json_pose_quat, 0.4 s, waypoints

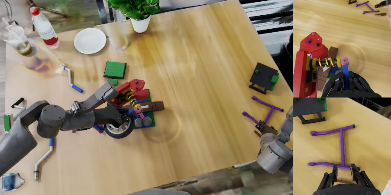R 437 -402 51, 62 -34 -71, -51 -86 -4, 28. L 398 116 158, 40 -71 -58, -81 -57 15, 12. Camera 123 25 878, 43 4 -90, 10 -100 0
{"right": {"position": [0.437, -0.402, 0.051], "rotation": [0.083, 0.890, -0.251, 0.372], "gripper": 0.028}, "left": {"position": [0.398, 0.116, 0.158], "rotation": [0.265, 0.805, -0.379, 0.372], "gripper": 0.012}}

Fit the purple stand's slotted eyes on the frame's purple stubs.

{"right": {"position": [0.438, -0.403, 0.052], "gripper": 0.027}, "left": {"position": [0.419, 0.069, 0.147], "rotation": [0.104, 0.745, -0.504, 0.424], "gripper": 0.000}}
